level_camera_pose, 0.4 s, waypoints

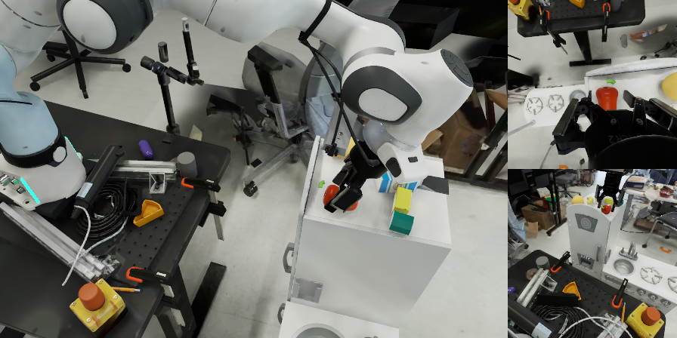R 163 614 521, -38 92 10, 34 4 94, 76. Camera 744, 0 72 70, 100 0 0
R541654380462592510534504594076

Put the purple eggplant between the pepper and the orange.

R541637380461592505527506596072
